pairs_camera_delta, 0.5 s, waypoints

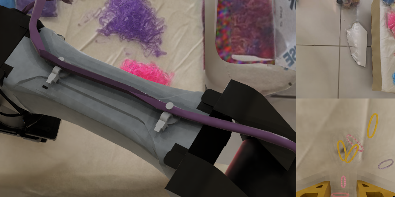R -153 27 782, -10 27 96, 97 23 3, 20. L -414 -95 471, -13 -24 96, 99 4 15, 93. Camera 790, 13 -25 -96

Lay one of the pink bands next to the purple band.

R: position x=+4 y=+6 z=+22 rotation rx=-1.8 ry=+2.8 rz=-0.5 grip=-10 | L: position x=+0 y=+0 z=+0
